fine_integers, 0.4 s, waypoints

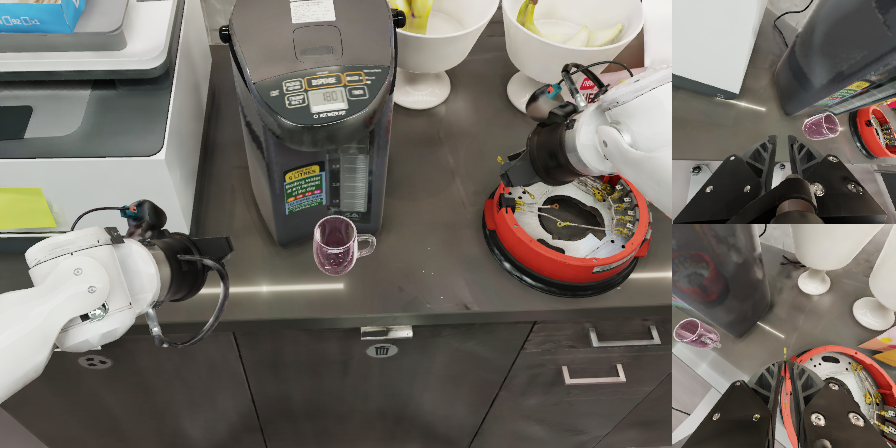R 586 -251 157, 47 30 -83, 51 -86 -2, 1. L 484 139 127, 57 -38 -73, 5 -87 49, 13. Camera 17 12 869, 57 -3 -82, -6 -100 0
58612,-25083,15710,-27434,-7453,-8370,111,48414,13895,12739,25315,2697,7815,1289

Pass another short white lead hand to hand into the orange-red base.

63112,-33265,13324,-28146,-12178,-10011,0,48331,28952,8283,28312,1037,8398,1248
